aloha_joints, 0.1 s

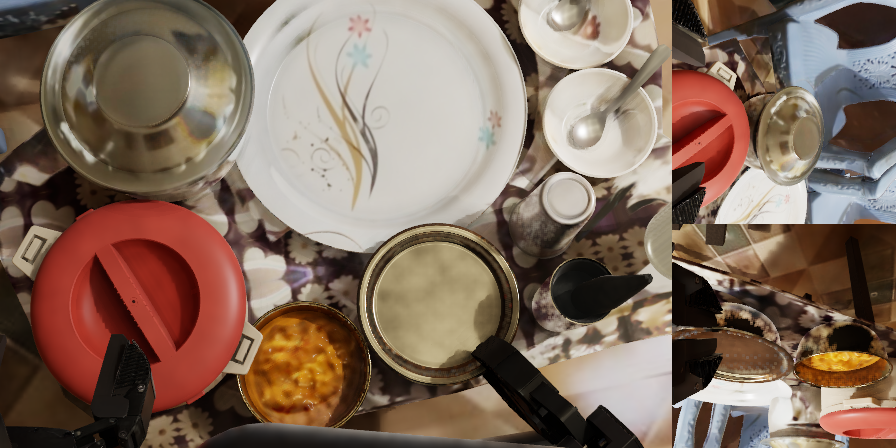R joints 40 -40 32 -110 78 14 -6, 203 -128 59, 72 45 -54, 45 29 84, 9. L joints 57 12 4 -143 9 25 -2, 274 220 186, 81 -13 -56, -15 -99 1, 82. Camera 154 23 951, 22 -3 -98, -16 -99 0
[0.990, 0.213, 0.068, -2.497, 0.158, 0.432, -0.041, 1.00, 0.691, -0.705, 0.566, -1.926, 1.368, 0.248, -0.109, 0.11]

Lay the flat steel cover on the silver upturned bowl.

[0.990, 0.213, 0.068, -2.497, 0.158, 0.432, -0.041, 1.00, 0.691, -0.705, 0.566, -1.928, 1.367, 0.248, -0.105, 0.00]
